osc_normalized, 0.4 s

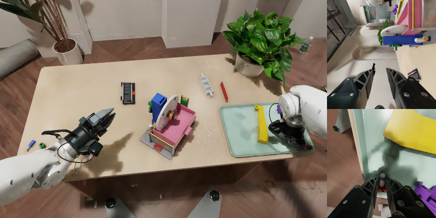R 413 -508 31, -11 -31 -94, 99 7 -14, 12. L 465 178 201, 71 -70 0, 1 1 -100, 27. Camera 83 16 816, 53 -2 -85, -5 -100 0

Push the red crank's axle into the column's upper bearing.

[0.009, 0.063, 0.240, 0.183, -0.051, -0.042, 1.00, 0.003, -0.268, 0.151, -0.253, 0.177, 0.074, 0.30]
